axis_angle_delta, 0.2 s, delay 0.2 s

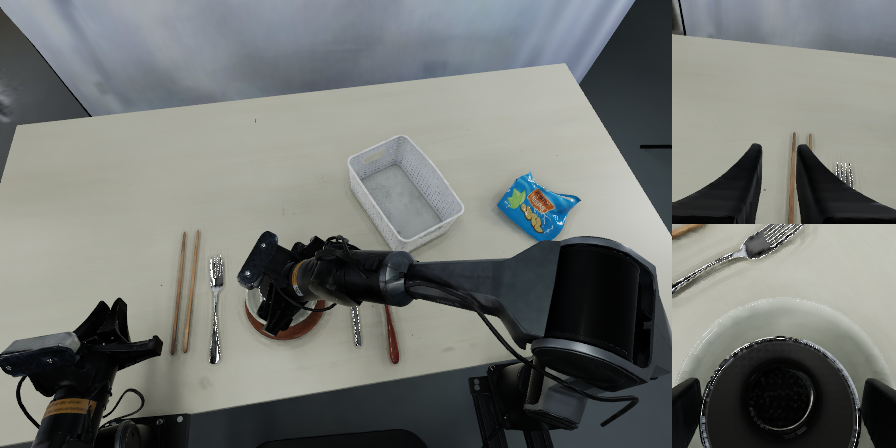R 212 62 87, 26 41 -87, 84 -54 0, 83. L 181 291 177, 95 0 -31, 2 -100 8, 16. Camera -8 -2 718, 46 -6 -89, -14 -99 0

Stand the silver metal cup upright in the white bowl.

right position: -0.3 -0.6 2.0; rotation: -0.46 0.22 0.86 0.1; gripper: 8.4
left position: 0.0 0.0 0.0; rotation: 0.32 -0.87 -0.37 0.1; gripper: 1.7
